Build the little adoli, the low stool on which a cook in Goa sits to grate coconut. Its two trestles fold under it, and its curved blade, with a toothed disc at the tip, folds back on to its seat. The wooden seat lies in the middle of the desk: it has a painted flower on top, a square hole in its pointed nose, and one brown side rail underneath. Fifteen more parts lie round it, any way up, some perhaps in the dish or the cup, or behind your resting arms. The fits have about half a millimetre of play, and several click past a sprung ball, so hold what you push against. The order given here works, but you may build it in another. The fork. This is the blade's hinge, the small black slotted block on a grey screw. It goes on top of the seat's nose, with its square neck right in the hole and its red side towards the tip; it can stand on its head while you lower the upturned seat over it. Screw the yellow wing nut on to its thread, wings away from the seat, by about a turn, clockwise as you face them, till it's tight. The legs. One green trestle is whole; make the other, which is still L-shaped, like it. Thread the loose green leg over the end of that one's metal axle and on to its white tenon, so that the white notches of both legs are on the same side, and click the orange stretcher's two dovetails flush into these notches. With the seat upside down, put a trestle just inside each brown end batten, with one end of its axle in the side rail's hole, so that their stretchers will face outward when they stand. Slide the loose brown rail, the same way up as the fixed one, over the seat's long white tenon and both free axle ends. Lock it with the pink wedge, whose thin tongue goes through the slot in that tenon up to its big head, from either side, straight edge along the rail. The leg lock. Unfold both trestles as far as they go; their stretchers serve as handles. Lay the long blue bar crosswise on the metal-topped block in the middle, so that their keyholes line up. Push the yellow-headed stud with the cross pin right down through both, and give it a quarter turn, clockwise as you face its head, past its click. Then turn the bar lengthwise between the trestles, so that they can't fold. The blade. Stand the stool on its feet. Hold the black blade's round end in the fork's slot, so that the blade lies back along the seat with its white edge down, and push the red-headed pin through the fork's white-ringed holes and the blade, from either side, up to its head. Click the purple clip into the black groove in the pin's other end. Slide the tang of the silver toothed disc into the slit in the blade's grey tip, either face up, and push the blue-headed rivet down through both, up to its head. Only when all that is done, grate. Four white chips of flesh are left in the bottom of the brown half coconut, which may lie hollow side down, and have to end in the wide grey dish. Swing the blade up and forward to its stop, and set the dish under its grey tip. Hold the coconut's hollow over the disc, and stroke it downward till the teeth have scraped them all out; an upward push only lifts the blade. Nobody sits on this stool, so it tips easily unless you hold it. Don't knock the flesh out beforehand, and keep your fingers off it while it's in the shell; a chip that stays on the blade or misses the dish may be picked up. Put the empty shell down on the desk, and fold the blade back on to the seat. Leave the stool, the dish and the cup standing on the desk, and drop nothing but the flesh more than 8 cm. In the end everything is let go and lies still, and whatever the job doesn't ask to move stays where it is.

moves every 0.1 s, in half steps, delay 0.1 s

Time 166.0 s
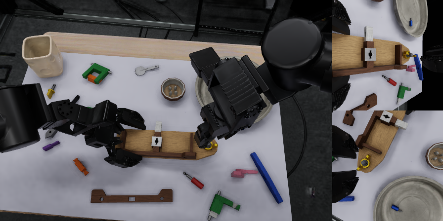C566 R531656300501600500593500537025e596560270 L489677303575566495493500400076e389587258

L500508496
L502506496500500496490
L502508496500502494490
L500508494
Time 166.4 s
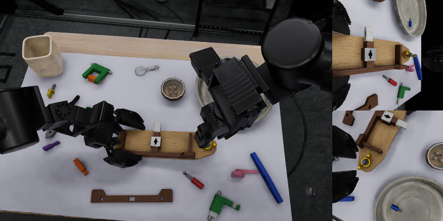C566 R531656300501600500593500537025e596560270 L489679303578562495493500400076e389588258

L502504494
L502502494
L502502494
L502502494
L502502496
L502502496
